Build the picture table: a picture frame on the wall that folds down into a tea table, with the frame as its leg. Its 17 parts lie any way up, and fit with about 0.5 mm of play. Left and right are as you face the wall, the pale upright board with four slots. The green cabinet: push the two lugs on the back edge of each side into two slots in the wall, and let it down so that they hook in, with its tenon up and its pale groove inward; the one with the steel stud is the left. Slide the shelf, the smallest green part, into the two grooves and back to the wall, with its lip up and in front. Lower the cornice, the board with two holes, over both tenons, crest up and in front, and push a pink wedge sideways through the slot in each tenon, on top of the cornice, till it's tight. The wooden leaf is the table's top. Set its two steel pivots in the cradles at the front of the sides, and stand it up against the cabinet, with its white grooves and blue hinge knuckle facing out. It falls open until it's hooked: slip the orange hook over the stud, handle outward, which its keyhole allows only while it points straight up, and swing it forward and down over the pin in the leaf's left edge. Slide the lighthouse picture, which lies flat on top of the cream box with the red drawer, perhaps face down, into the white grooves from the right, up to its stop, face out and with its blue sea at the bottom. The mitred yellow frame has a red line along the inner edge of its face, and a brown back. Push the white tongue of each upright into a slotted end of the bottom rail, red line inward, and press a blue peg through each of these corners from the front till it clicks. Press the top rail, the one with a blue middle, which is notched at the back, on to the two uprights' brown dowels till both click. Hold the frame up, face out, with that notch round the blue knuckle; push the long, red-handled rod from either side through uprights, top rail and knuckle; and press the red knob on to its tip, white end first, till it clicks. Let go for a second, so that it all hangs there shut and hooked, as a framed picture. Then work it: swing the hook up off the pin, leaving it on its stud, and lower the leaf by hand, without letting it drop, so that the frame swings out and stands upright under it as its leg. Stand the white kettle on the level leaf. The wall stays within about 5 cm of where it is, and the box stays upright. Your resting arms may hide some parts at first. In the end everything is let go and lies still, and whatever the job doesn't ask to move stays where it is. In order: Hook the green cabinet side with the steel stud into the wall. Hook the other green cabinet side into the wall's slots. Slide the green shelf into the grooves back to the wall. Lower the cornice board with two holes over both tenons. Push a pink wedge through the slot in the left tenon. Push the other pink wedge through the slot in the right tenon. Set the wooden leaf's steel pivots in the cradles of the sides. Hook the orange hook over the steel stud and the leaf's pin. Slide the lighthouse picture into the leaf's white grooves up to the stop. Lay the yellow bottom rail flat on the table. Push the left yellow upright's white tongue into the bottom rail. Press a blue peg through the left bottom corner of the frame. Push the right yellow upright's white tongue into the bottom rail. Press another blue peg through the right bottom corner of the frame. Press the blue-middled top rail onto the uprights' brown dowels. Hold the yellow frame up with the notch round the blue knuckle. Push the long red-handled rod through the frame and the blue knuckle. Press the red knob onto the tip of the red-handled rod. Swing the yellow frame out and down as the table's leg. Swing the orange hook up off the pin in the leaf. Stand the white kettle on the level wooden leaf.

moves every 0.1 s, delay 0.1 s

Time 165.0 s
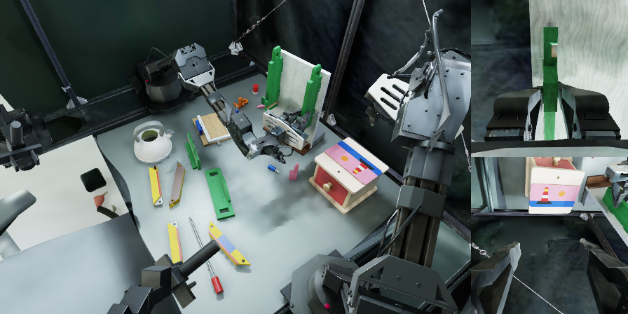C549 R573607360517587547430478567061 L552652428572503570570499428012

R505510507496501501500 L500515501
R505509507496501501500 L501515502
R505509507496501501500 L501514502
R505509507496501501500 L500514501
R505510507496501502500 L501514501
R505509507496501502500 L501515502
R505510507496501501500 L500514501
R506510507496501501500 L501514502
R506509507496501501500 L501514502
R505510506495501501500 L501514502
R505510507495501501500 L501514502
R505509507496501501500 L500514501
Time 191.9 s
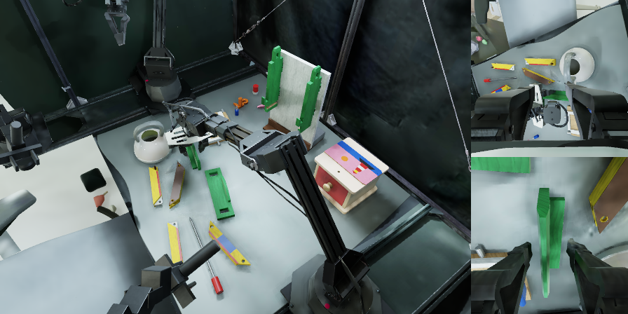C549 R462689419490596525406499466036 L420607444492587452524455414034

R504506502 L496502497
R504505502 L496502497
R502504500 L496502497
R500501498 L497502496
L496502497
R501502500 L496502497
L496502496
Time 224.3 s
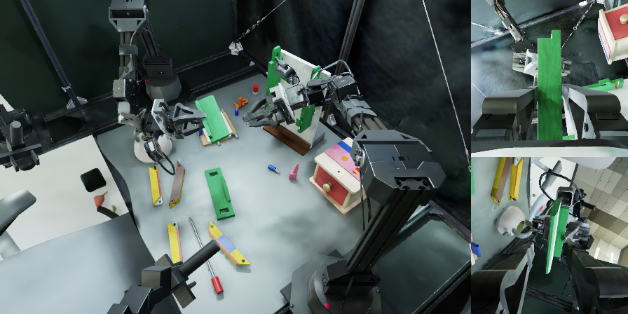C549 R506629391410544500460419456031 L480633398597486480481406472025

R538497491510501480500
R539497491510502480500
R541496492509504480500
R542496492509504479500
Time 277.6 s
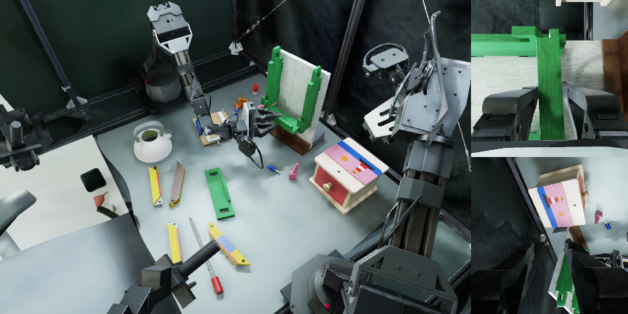C549 R577609360516589544408529474031 L533664433598504521503400501025

L501492508500497501490
L502492509500497500490
L502492509
L502492509
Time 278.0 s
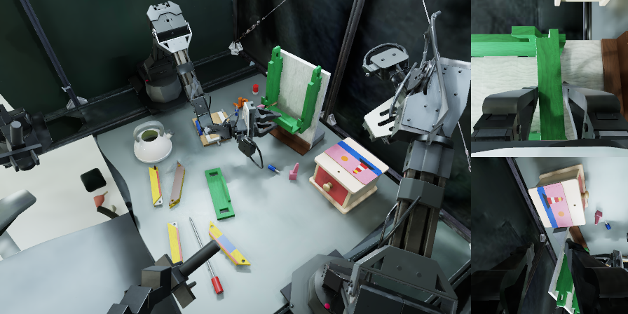C549 R577609360516589544408529474031 L533664433598505521505400501025

L502491508
L502492509
L502491508
L502492508
L502492509
L502492509500497500490
L502491509
L502492509
L502492509500497500490
L502492509
L502492509500497500490
L502491509500497500490
L502492509500497499490
L502492509501497499490
L502492509501497499490
L502493509
L502491509500497499490
L501491508
L502491509501497499490
L502492509501497499490
L502491509502498498490
L501491509504499497490
L501491509504499497490
L501491509503498497490
L501490509502498497490
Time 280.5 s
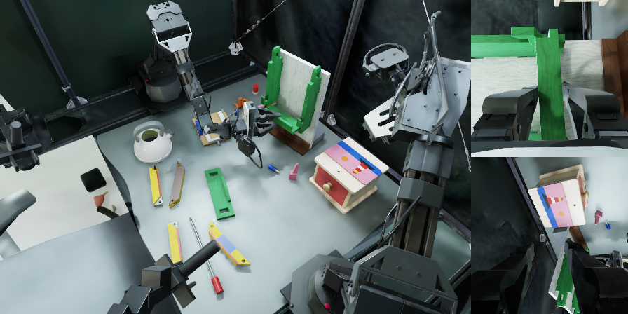C549 R577609360515589544408529474031 L533664433598504520504400500025

L502489508503498497490
L502489508502498497490
L502489508502498497490
L502488508503497497490
L502488508503497497490
L502488508503498497490
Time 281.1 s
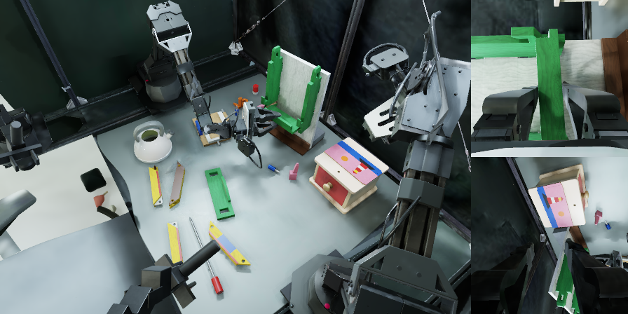C549 R577609360515589544408529474032 L533664433598504520504400499025

L502489508502497497490
L502488508502497497490
L502488508502497497490
L502488508502497497490
L502489508502497497490
L502488508502497497490
L501489508502498497490
L502489508502497497490
L502488508501497497490
L502489508501497497490
L502488508501497497490
L502489508501497497490
L501489507501498497490
L502488508502497497490
L502489508502497497490
L502489508502497497490
L502488508501497497490
L502488508501497497490
L502488508501497497490
L502488508501497497490
L502489508501498497490
L502489508501498497490
L502489507501498497490
L502489508501497497490
L502489507501498497490
L503489508501499497490
L504488510
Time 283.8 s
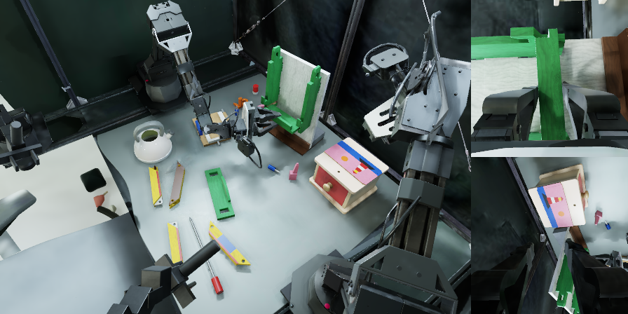C549 R577609360515589544408529474032 L532663433598503520504400497025

L505489510502499497490
L505489510502499498490
L505489510
L505488510
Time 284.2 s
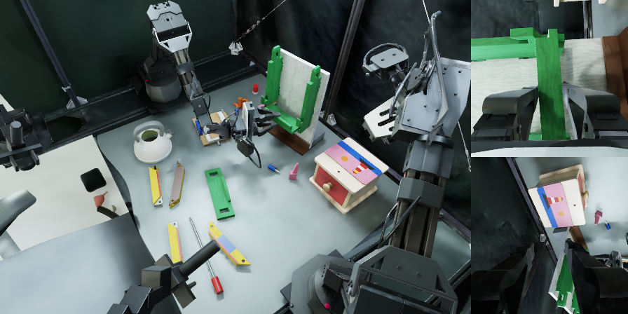C549 R577609360515589544408529474032 L532663433598502518503400495025

L505488510501498498490
L505488510501498498490
L505489510501498498490
L505489510501498498490
L505488510501498498490
L505488511501497498490
L505488510501497498490
L505489510501497498490
L505488510501497498490
L505488510500497498490
L505488510500498498490
L505489510501497498490
L505489511500497498490
L505489510501498498490
L505488510500498498490
L505488510500497498490
L505488510500497498490
L505488510500497498490
L505489510500497498490
L505489510500497498490
L505488510500497498490
L505488510500497498490
L505489510500497498490
L506489511499499498490
L506490512499500499490
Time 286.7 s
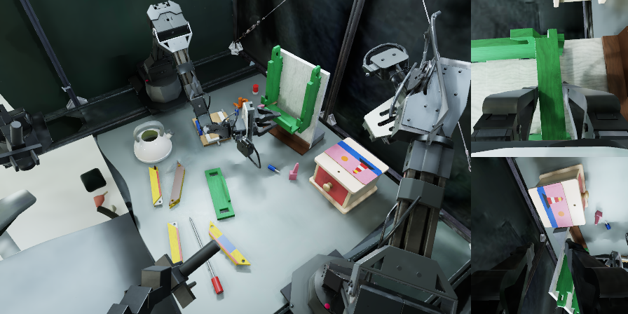C549 R577609360515589544408529474032 L532663433598502518503400493025

L506491511
L506491510497499498490
L507492509497498498490
L507493509497498498490
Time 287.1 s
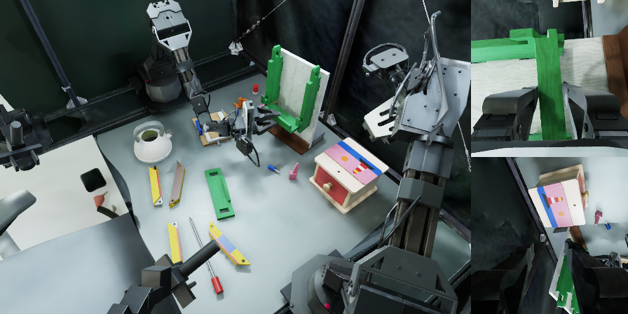C549 R577609360515589544408529474032 L532663434599502516504400493025

L507493509497498498490
L507492510496498498490
L507493510496498498490
L507494510496498499490
L507493509496498498490
L507494509496498499490
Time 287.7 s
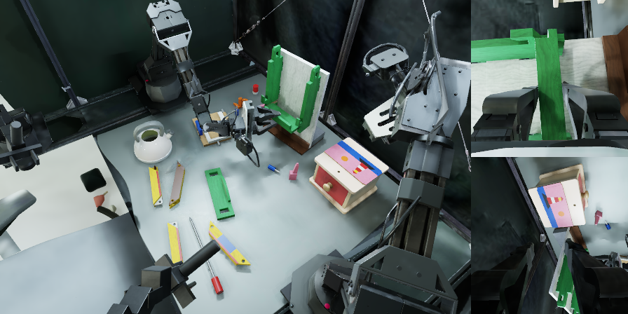C549 R577609360515589544408529474032 L532663434599503516504400493025

L507494509496498499490
L507494510495498498490
L507495510496498498490
L507495509496498499490
L507495510496498499490
L507495510496498499490
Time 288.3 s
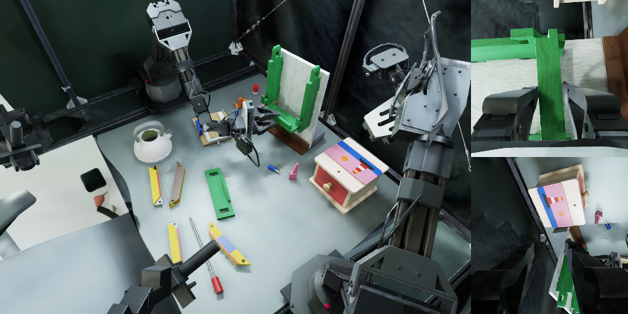C549 R577609360515589544408529474032 L532663434599503516503400495025

L507496509496498499490
L507496510495497499490
L507497510496497499490
L507496510495497499490
L507496510495498499490
L507497509495498499490
L507498510496498499490
L507497510496497499490
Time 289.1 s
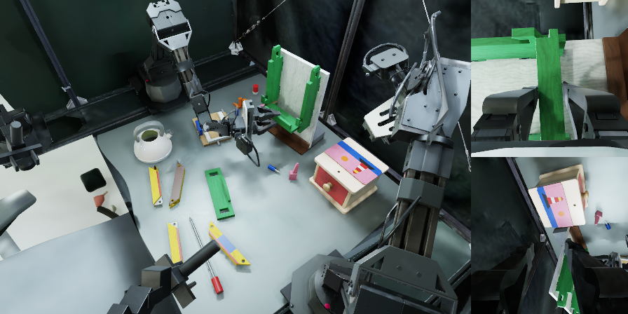C549 R577609360515589544408529474032 L532663434599502516503400496025

L507498510497497499490
L507497510497497499490
L507498510497497499490
L507497510496498499490
L507497510496497499490
L507498509497498499490
L507497510497498499490
L507497510497497499490
L507497510497497499490
L507497510497497499490
L507498510497497499490
L507498510497497499490
L507497510497497499490
L507497510497497499490
L507497510497497499490
L507497510497497499490
L507497510497497499490
L507498510497497499490
L507497510497497499490
L506498509497498499490
L506497508496498499490
L506498508495498499490
L505498507495498499490
L504498506495498499490
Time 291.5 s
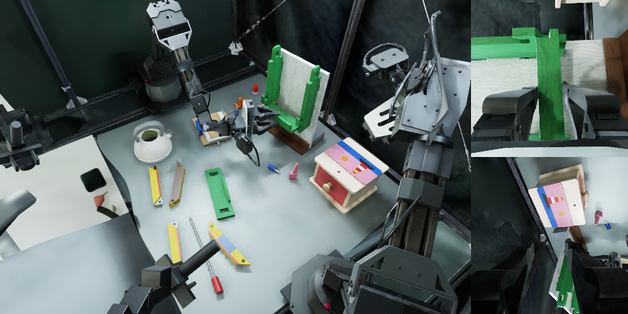C549 R577609360515589544408529474032 L532663434599502516503400497025

L504498505495498499490
L503499504495498499490
L502498503494498499490
L503498504495498499490
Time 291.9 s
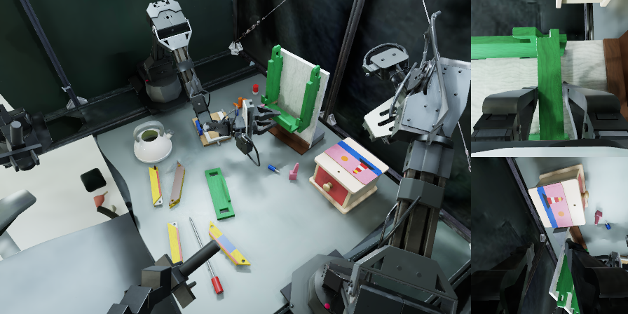C549 R577609360515589544408529474032 L532663434599502516503400499025

L503498504495498499490
L503498504495498499490
L503498504496498499490
L503498504496498499490
L503498504496498499490
L503498504496498499490
L503498504496498499490
L503498504496498499490
L503498504496498499490
L503498504496498499490
L503498504496498499490
L503498503496498499490
L503498504496498499490
L503498504496498499490
L503498504496498499490
L503498504496498499490
L502498503496499499490
L503498504496498499490
L503499504496498499490
L503498504496498499490
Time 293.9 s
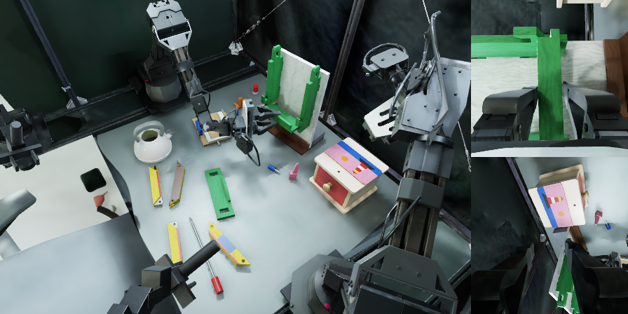C549 R577609360515589544408529474032 L532663434599502516503400500025

L503499504496498499490
L503498504496498499490
L503499504496498499490
L504498505497498499490
L506499507498498500490
L507499509
L508499510500497500490
L508499511499497500490
L508499511499497500490
L508499511499497500490
L508499511499497500490
L508499511499497500490
L508500511499497501490
L508500511499497500490
L508500511499497500490
L508500511499497500490
L508500511499497500490
L508499510499497500490
L508500511499497500490
L508500510499497500490
L508500510499497500490
L508500511499497500490
L508500510499497500490
L509500510499497500490
L508499510
L508500511499497500490
L508500511499497500490
L505500508499497500490
L502500504499497500490
L499499501499497500490
L497499499499497500490
L497501498
L495500496
L493500493
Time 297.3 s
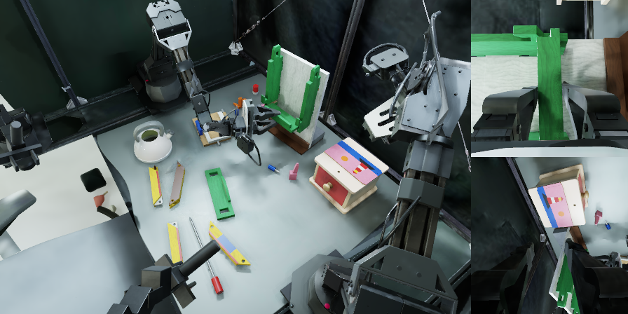C549 R577609360515589544408529474032 L532663435598503519503400500025

L492500491499500498490
L493501491
L493501490
L494500490498502499490
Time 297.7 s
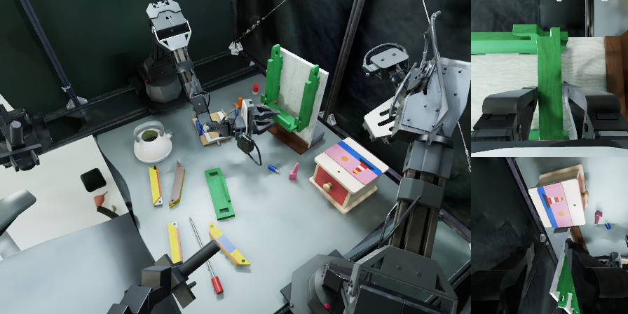C549 R577609360515589544408529474032 L532663435598503520503400500025

L494500489497502499490
L494501490496502500490
L494500490495502500490
L494501490494502500490
L494501490493502501490
L494501490494502501490
L494500489494502501490
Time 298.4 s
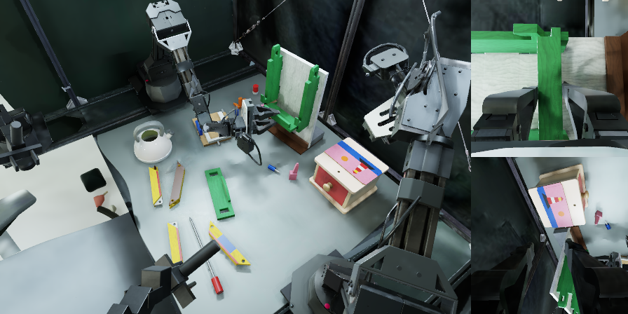C549 R577609360515589544408529474032 L532663435598504521503400502025

L494501489497502500490
L493500489499502499490
L493500488501503498490
L493499488503503498490
L493501488505503497490
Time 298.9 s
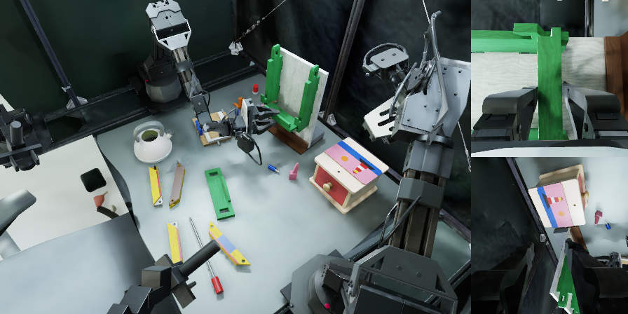C549 R577609360515589544408529474032 L532663435598504521503400502025

L492500488507503497490
L493500489506502498490
L493500488504503499490
L493501488500503499490
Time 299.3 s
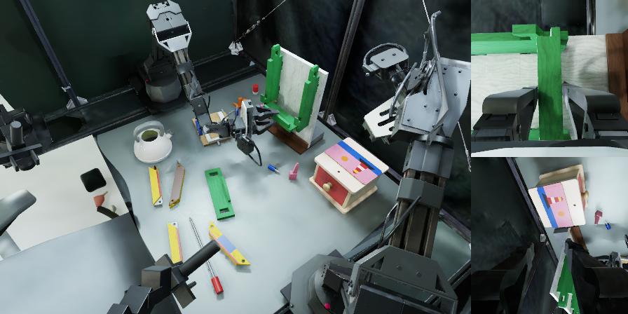C549 R577609360515589544408529474032 L532663435598501521502400498025

L493501488497503500490
L493501488495503500490
L493500488494503501490
L493502487493503502490
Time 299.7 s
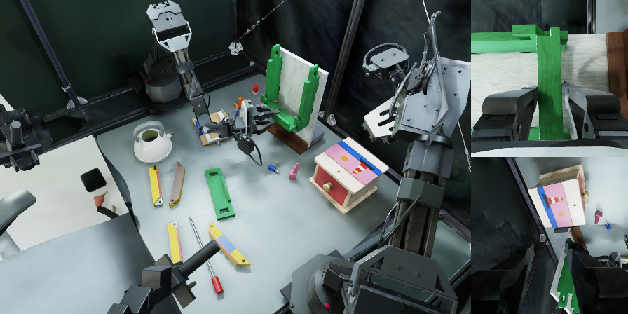C549 R577609360515589544408529474032 L531663436597502523502400499025

L493502485492504502490
L493503484494505501490
L493503483495505501490
L493504482498505501490
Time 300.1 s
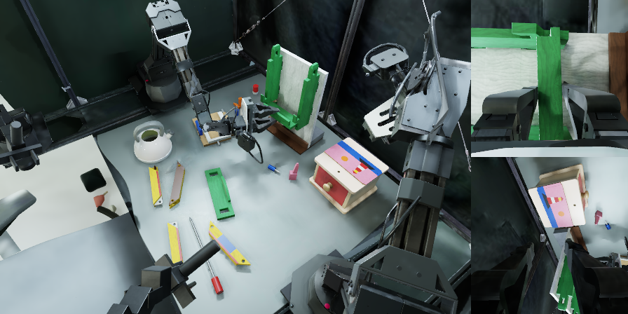C549 R577609360515589544408529474032 L531662436597503523502400504025

L493505483499505501490
L493505482500505501490
L493504482501505500490
L492504482502505500490
L492504482502505500490
L492504482502505500490
L493504482502505500490
L493504482502505500490
L493504482502505500490
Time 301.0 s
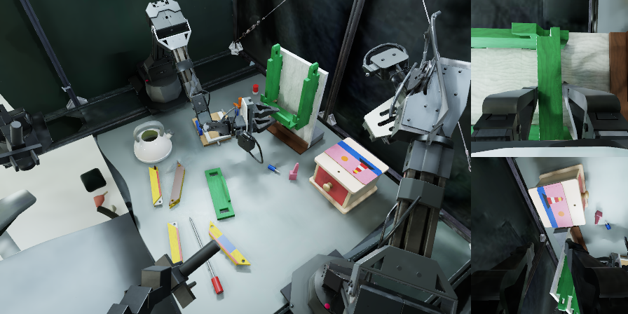C549 R577609360516589544408529474032 L531662436597503524502400503025

L493504482501505500490
L492504482501505500490
L493504482501505500490
L493504483501505500490
L492504482501505500490
L492504482501505500490
L493504482501505500490
L492504482501505500490
L492504481501505500490
L492504481501505500490
L493504483501505500490
L492504481501505500490
L493505482501505500490
L492504481501505500490
L494504485501505500490
L495504488501505500490
L497503491501505500490
L498503494501504500490
L496504491500504501490
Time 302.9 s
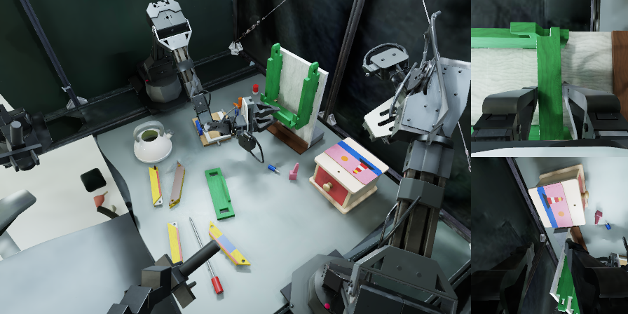C549 R577609360516589544408529474032 L532662437597501523501400501025

L497505493500504501490
L498505494500504501490
L498506494500504501490
L498506494499503501490
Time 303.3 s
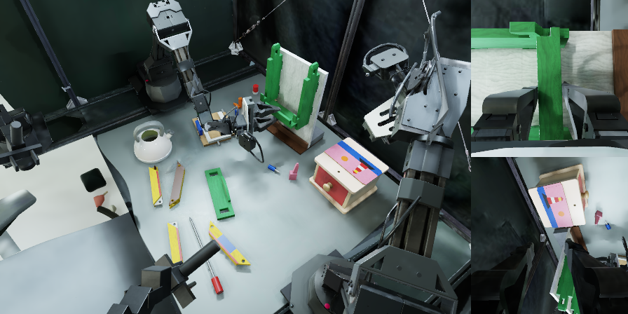C549 R577609360516589544408529474032 L532662437597501522501400500025

L498507495499503501490
L498507495499503501490
L498509495499503502490
L499508496
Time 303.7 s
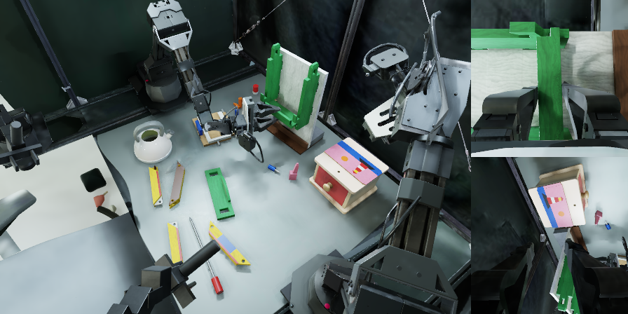C549 R577609360516589544408529474032 L533662437598500522500400500025

L499508496
L499509496499502502490
L498509496
L498508495499502502490
L498509495499502502490
L498508495499502502490
L498508495499502502490
L498509496
L498509495499502502490
L498509496
L498509495499502502490
L498509495499502502490
L498509495499502502490
L498508495499502502490
L498509495499502502490
L498508496
L498508496
L497509495
L498508496
L497508495
L497508495
L499508496
L500509497
L500510498
L501510499
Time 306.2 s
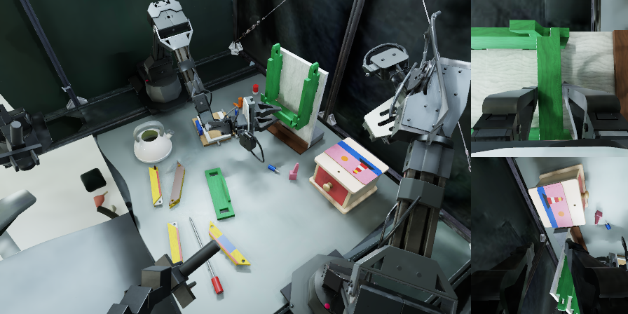C549 R577609360516589544408529474032 L533662438598500521500400500025

L501511500
L501511500
L500511498
L498511497
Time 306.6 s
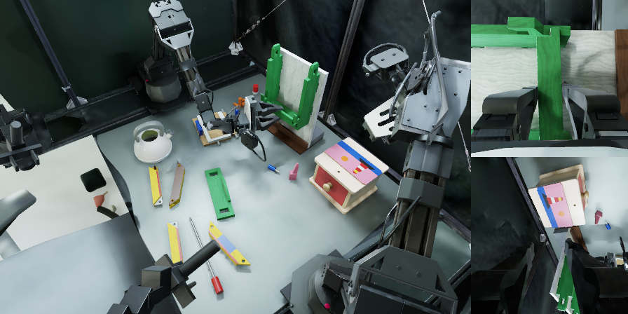C549 R577609360516589544408529474032 L535662439598500522500400501025

L498511497
L498511496
L497512496
L496511496
L497511496
L497511496
L497511496
L497511496
L497511496
L497511496
L497511496
L497509496
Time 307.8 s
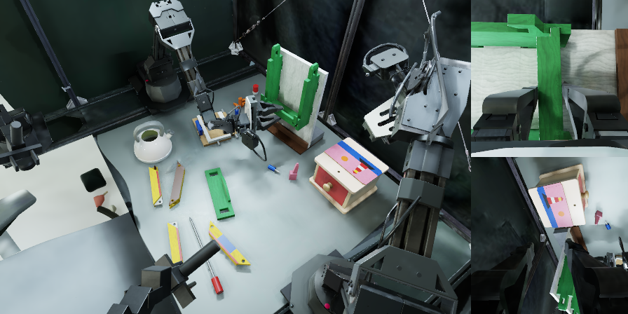C549 R577609360516589544408529474032 L535662439598500521500400501025

L496508495
L496509495
L496509496
L496508495
L496508495
L496508495
L496509495
L496508496
L496507495
L497507497
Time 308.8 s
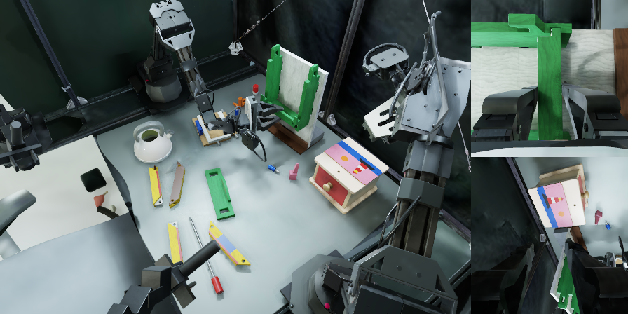C549 R577609360516589544408529474032 L535663439598500521500400500025

L497506496
L496507496
L496507496
L497507497
L497507497
L497505496
L497505496
L496506496
L497505496
L497505496
L496506496
L497506496
L498506497
L500506499
L501505500500500501490
L503505501
L504505502
L505505504500499501490
L506504505
L507504506500498501490
